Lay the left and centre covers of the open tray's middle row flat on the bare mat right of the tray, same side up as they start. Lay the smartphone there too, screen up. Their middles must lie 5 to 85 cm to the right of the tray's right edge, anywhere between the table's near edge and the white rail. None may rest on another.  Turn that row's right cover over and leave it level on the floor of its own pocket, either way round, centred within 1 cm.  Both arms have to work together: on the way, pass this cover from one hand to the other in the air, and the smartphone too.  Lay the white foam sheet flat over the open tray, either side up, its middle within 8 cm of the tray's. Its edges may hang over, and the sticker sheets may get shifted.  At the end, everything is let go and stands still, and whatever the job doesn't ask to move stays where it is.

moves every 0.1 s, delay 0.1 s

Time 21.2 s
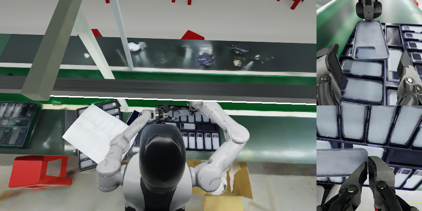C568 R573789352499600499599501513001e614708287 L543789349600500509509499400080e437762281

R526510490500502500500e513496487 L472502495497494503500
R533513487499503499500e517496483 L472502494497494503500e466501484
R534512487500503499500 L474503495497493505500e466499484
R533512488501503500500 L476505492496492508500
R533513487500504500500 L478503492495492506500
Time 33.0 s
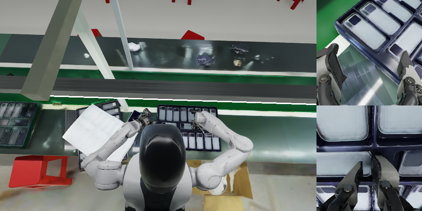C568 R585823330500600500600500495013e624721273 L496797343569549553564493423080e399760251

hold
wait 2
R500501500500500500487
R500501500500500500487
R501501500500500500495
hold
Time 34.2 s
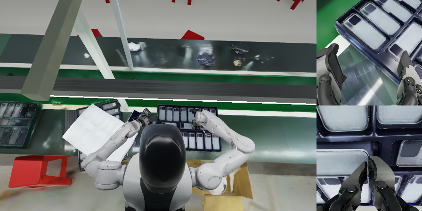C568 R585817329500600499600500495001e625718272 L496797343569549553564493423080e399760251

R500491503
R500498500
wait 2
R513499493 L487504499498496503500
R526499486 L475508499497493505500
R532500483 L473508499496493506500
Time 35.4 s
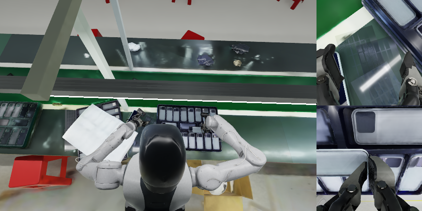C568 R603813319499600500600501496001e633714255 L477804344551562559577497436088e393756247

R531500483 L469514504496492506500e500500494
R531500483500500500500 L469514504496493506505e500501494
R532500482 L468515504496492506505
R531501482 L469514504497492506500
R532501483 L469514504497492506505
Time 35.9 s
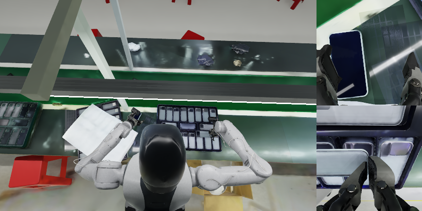C568 R618813310499600500600501497001e635713242 L462811346536571561585502448095e392755245

R533500482 L467515504496492506505
R532500483 L468514504496493506500
R532500483 L481507504498496504500
R533500482 L494501503
R532500482 L499499502
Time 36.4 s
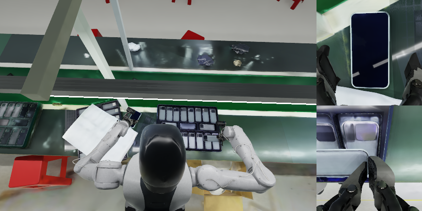C568 R633813301499600500600501497001e635712232 L449817348523577560590507457100e391754245

R532500483
R533500482500500499500e500492489
R532500482e500491491
R532502480
R533502480
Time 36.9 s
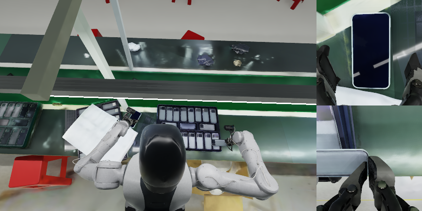C568 R648813292500600500600500498001e635710225 L449816348523576560590507457100e391754245

R532500482
R532500482
R533501481
R532501482
R532502481
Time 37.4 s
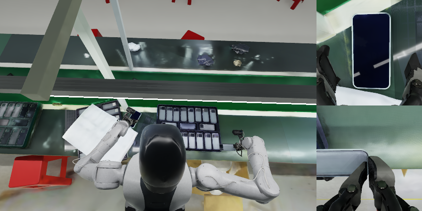C568 R663813283500600500600501498001e634709222 L449816349523576560590507457100e391754245

R533502481
R531502482
R524514486499500500500
R517524490
R510520492
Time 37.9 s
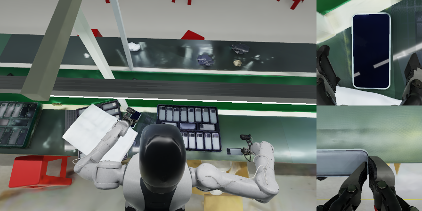C568 R676815276500600501600500497001e635710223 L449816349523576560590507457100e391754245

R504518496
R501518500
R499517499
R500514499
R500511498
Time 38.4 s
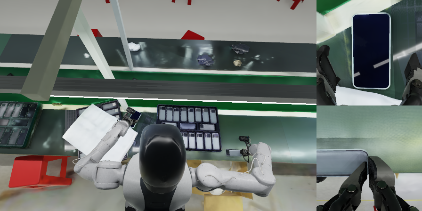C568 R679825274499600500600501498001e635712231 L449816349523576560590507457100e391754245

R500509499
R500508499
R500507499
R500507499
R499507499
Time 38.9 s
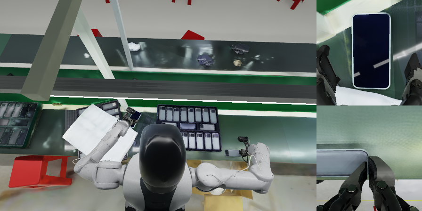C568 R679829274500600500600500498001e635713234 L449816349523576560590507457100e391754245

R499506499
R500503499
hold
hold
hold
R500501500500500500514
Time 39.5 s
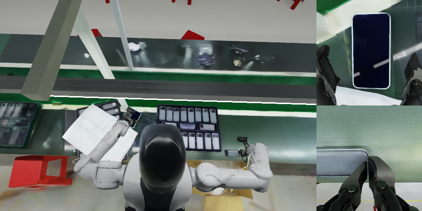C568 R679831274499600499600501498001e635714235 L449816349523576560590507457100e391754245

R500500500500500500514
R500500500500500500511
hold
hold
hold
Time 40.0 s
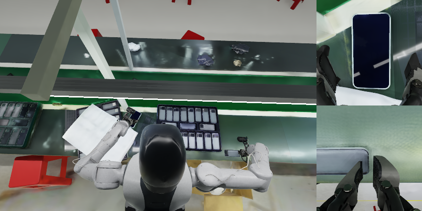C568 R679831274499600499600500498014e635714235 L449816349523576560590507457100e391754245

hold
R500478500
R500456500
R493454508
R484462512503501500500
R473479514
R468491515
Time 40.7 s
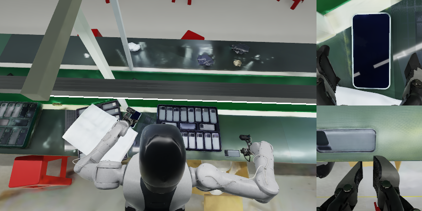C568 R674814275500600499600500497014e634709223 L449816349523576560590507457100e391754245

R468497513
R468497513
R466498513
R465499514
R465499514e501496505
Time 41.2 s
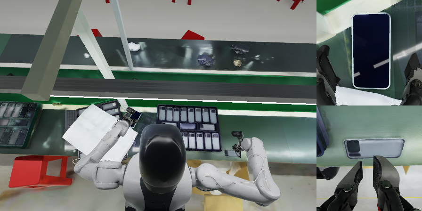C568 R658813282500600499600500497014e634709220 L449816349523576560590507457100e391754245

R465499515e501496507
R465500513
R464500512
R464500513
R464500514
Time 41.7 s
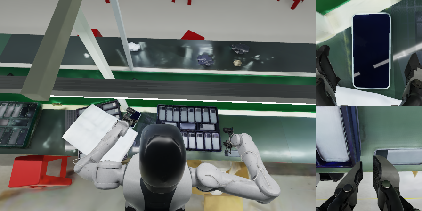C568 R642813289500600499600500496014e634708223 L449816349523576560590507457100e391754245

R464499515
R463499515
R464499515
R464499514
R463499515
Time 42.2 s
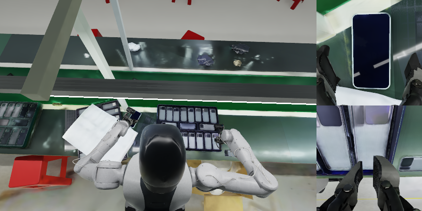C568 R625813296500600499600500496014e635710229 L449816349523576560590507457100e391754245

R463499515
R464498515
R463498515
R464499515
R463499514
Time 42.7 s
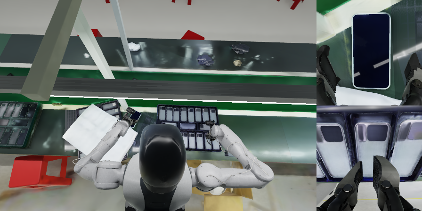C568 R608813304500600499600500496014e635714239 L449816349523576560590507457100e391754245

R463498514
R463498514
R464499515
R463499515
R464498515e490517525
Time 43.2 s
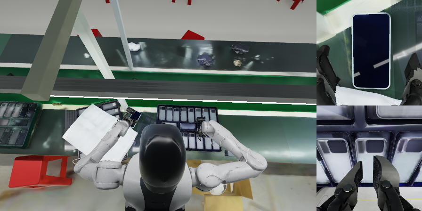C568 R591813310500600499600500497014e633718252 L449816349523576560590507457100e391754245

R464498515e488518524
R463501512
R464501512
R465500514
R464499514
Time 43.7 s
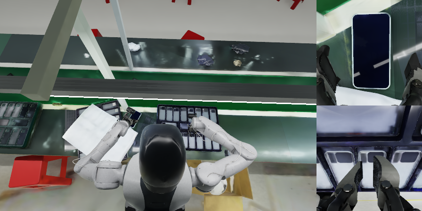C568 R576813317500600499600500497014e628724264 L449816349523576560590507457100e391754245

R464498514
R464498514
R464499515
R467498514
R478498509
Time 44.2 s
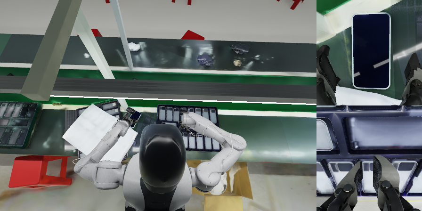C568 R558813325500600499600500497014e618729278 L449816349523576560590507457100e391754245

R482498507
R483499507
R483498507
R486498506
R489498505e488534492
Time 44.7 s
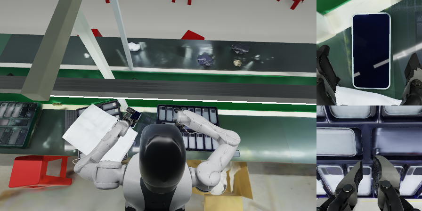C568 R549813329499600499600501498014e612732284 L449816349523576560590507457100e391754245

R491498504e487543487
R489502499499503501500e489532490
R489503498498502502500
R491501501
R493500502
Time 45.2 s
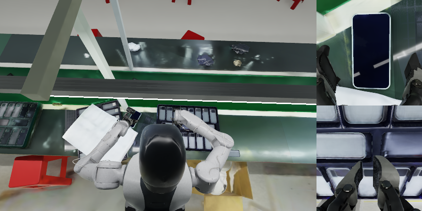C568 R546813331500600500600500497014e607743282 L449816349523576560590507457100e391754245

R495499501
R498499501
hold
hold
hold
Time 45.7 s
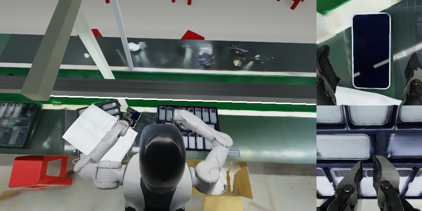C568 R544813331499600499600501497014e606743283 L449816349523576560590507457100e391754245

R499503500
R499505500500501500500
R499506500
R499506500
R499506500500502500500
R500505500
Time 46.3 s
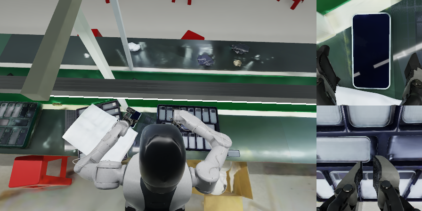C568 R544815331500600499600500495014e605745282 L449816349523576560590507457100e391754245

R499506499
R499507500
R499505500
R499505500
R500506501
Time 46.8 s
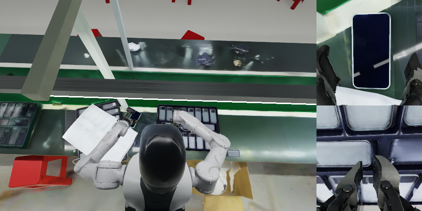C568 R544818331499600499600500494014e604748281 L449816349523576560590507457100e391754245

R500506500
R500506500e501495503
R500506500e502493505
R503504502
R502503503
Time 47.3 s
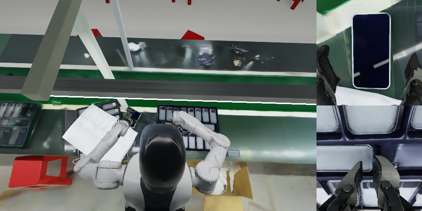C568 R543821331499600499600501495014e604747281 L449816349523576560590507457100e391754245

R501503502
R500502501
R500503500
R499503500
R499503499e501494504
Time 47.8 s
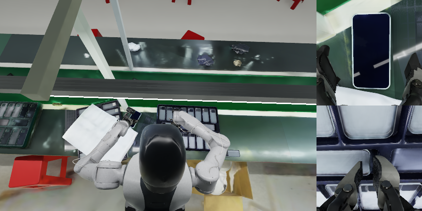C568 R544823331500600499600500494014e604747281 L449816349523576560590507457100e391754245

R499503500e502493504
R500500500500500500500
hold
hold
hold
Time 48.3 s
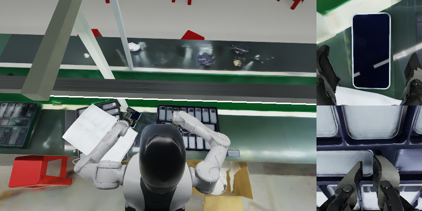C568 R543823331498600499600501494014e604746282 L449816349523576560590507457100e391754245

R500501500500500500486
R500501500500500500486
R500501500500500500494
hold
R500493500
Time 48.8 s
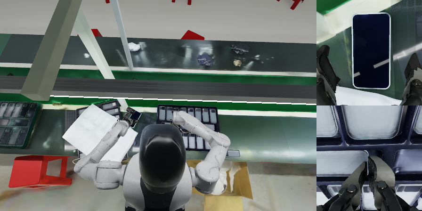C568 R543823331498600499600502494001e604746282 L449816349523576560590507457100e391754245

R500486500
R499475501
R499469500
R498480500
R500492503
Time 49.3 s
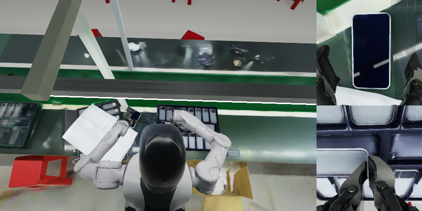C568 R543814331498600498600502495001e605746281 L449816349523576560590507457100e391754245

R499498501
R499498501
R499498500
R499498500
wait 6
R514500496500500500500 L499506500
R529500493 L498511501
R536502492 L498514500
R537502491e527484483 L498514500
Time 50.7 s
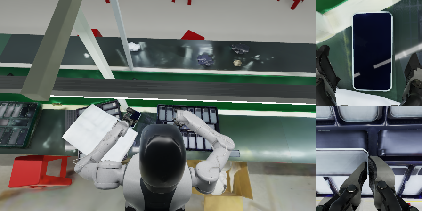C568 R549812329497600499600503495001e610744278 L448819349523576561590507457100e392755245

R537502490e527481483 L498514500500501501500
R539501492 L498514499
R537501491 L500512500
R537502490 L500511500
R536502490 L501510500
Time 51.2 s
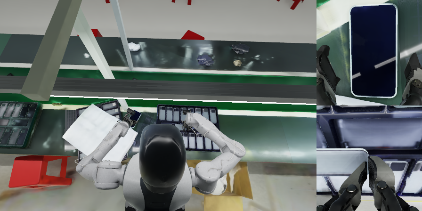C568 R566813324497600499600503495001e621738268 L448825349522576560590508456100e393756245

R537501490500500499500e518482480 L500508500
R537501490e518480480 L501507500
R538501491 L500506500
R537501491 L501506500
R537501489 L500505500
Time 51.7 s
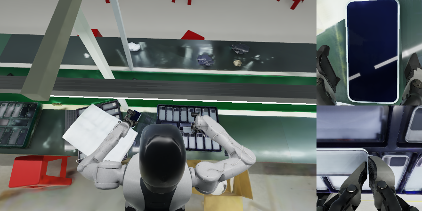C568 R583813319498600499600502496001e629730258 L448829349522576560590508456100e395757245

R536501490 L501504500
R537501490 L500503501
R538502490 L501503501
R538502490 L500503501
R537501490 L501502500
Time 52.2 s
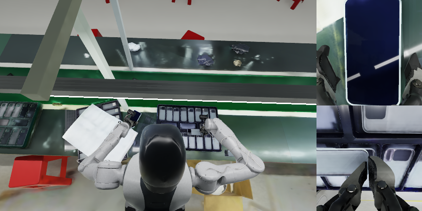C568 R598813315497600499600503497001e633723249 L448831349522577560590508456100e395758246

R538501490
R537501490500501499500 L500501500
R538501489
R538502489
R538502489
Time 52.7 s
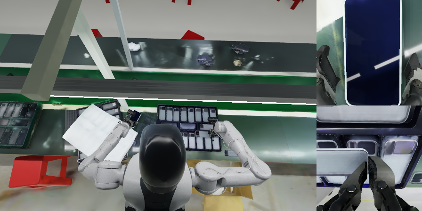C568 R617813310498600500600502497001e635716241 L448832349522576560590508456100e396758246

R537501489499500499500 L501500500500500500460
R538501489 L501500500500500500460
R536501490 L499500500500500500460
R536502489 L499500500500500500460
R538502489 L499500500500500500460
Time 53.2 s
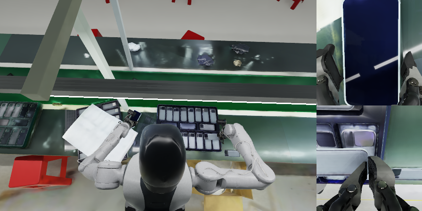C568 R634813305498600499600502498001e636711236 L448832349523576560589508456089e396758246

R537501489
R536501489
R537501488
R536501489
R536501489
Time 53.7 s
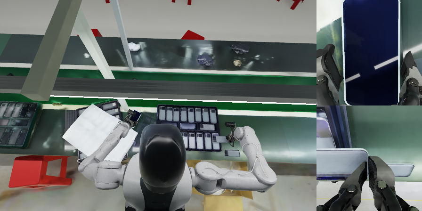C568 R651813300498600499600502498001e636710235 L448832349523576560589508456089e396758246

R537501489500501499500
R536502489
R535502490 L500495501
R536503490 L500490501
R533503491 L501487501
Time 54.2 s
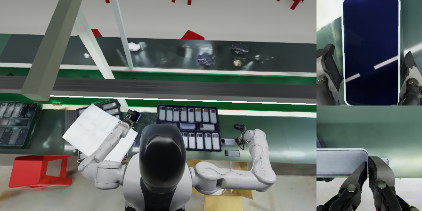C568 R669813295499600499600501498001e636711236 L447831349522577560589508456089e395758246

R526515492 L502476501
R519524494 L502470501
R511522494 L502474503
R505519497 L502488502e501501497
R502519498 L502496501e503503497
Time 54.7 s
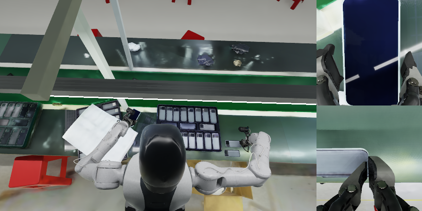C568 R679819292499600499600501497001e635716240 L447822349522577560589508456089e392755245

R500518498 L503498500
R500515497 L503498500
R500512498 L503497501
R500510498 L503497501
R500508498 L502498501
